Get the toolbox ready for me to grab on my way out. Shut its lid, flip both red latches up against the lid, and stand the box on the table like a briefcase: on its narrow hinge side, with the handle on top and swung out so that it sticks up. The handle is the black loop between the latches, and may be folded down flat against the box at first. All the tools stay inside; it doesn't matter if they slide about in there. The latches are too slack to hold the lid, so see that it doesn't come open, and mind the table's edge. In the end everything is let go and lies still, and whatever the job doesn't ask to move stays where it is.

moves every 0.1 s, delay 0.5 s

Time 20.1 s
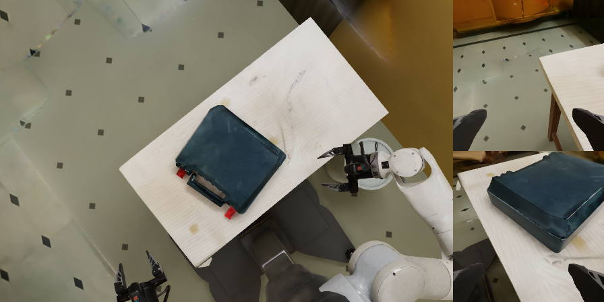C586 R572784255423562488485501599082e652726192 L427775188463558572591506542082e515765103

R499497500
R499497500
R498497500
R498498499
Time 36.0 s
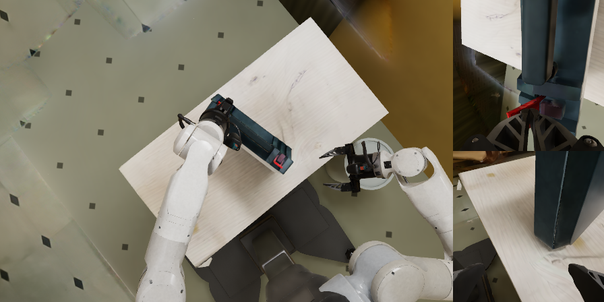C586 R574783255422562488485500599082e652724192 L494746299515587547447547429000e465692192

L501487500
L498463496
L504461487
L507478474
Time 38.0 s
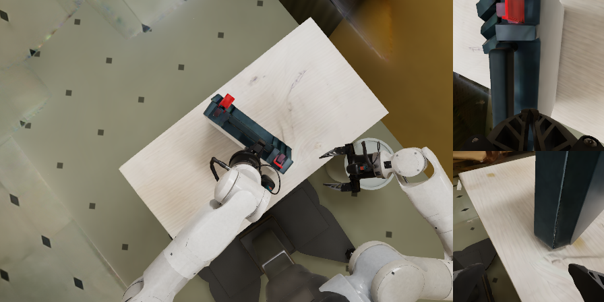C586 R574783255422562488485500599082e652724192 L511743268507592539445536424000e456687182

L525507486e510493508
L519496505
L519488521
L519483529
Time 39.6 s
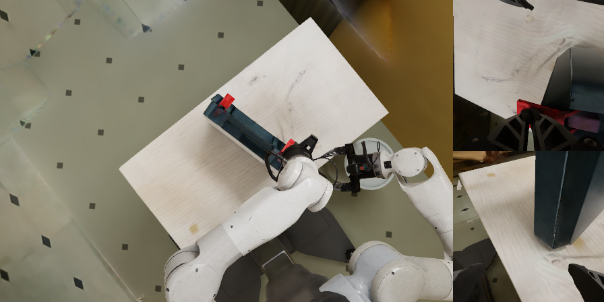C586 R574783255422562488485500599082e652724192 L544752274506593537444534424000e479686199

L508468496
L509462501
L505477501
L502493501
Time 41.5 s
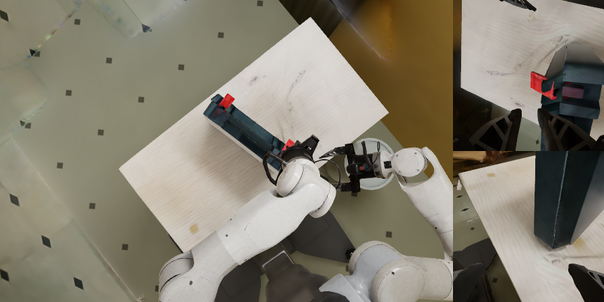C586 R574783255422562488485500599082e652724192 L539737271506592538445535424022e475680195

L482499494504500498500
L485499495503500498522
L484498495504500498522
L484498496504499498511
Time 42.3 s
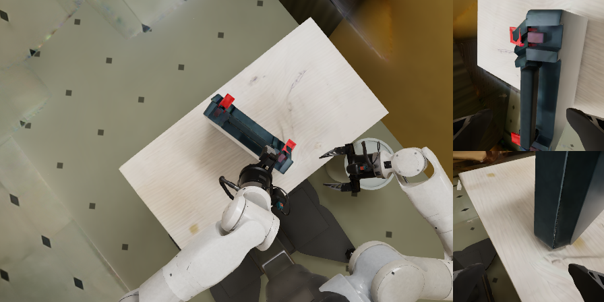C586 R574783255422562488485500599082e652724192 L517733265513583554450553431076e451683176

L494499498
L494498499501500499500
L495499499
L495500499502500499500
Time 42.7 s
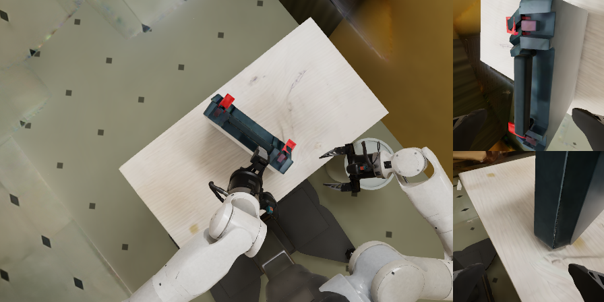C586 R574783255422562488485500599082e652724192 L512732264515581557451556433082e447685170

L496499500
L497500500
hold
hold
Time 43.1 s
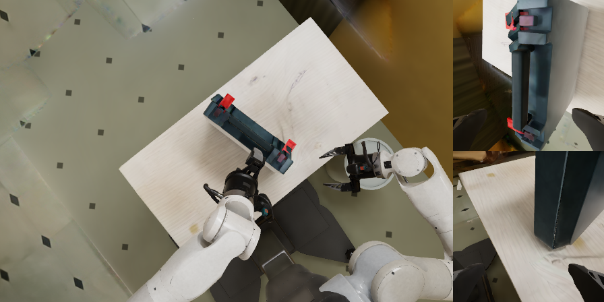C586 R574783255422562488485500599082e652724192 L510732263516580558452558434082e446686168

hold
hold
hold
hold
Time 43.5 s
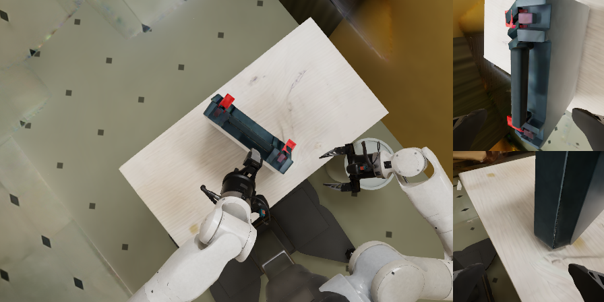C586 R574783255422562488485500599082e652724192 L509732263516579559452559435082e445687166

hold
hold
hold
hold
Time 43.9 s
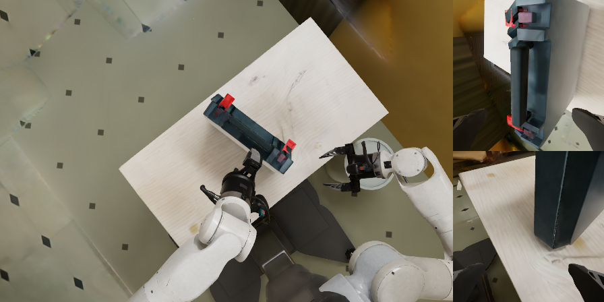C586 R574783255422562488485500599082e652724192 L509732263516579559452559435082e445687166

hold
hold
hold
hold
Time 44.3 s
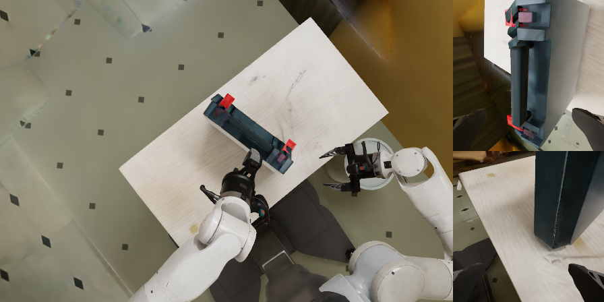C586 R574783255422562488485500599082e652724192 L509732263516579560452559435082e445687166

done
